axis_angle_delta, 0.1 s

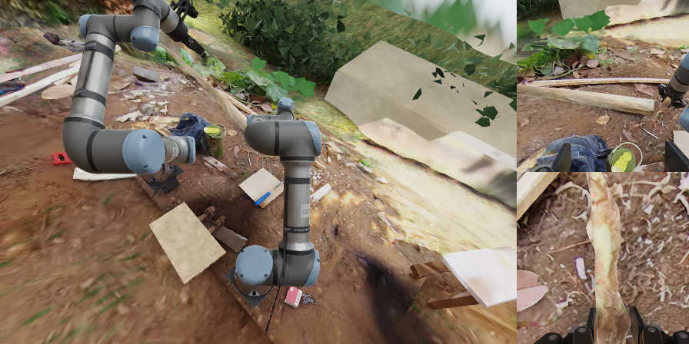R 576 99 49, -19 -4 -98, -75 -64 17, 35. L 380 391 610, 48 -1 -87, 1 -100 1, 87. Camera -111 -463 1264, 36 37 -86, 72 -70 0

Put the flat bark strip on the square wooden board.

right position: 0.1 0.0 0.4; rotation: 0.59 -0.78 -0.22 0.2; gripper: 0.0
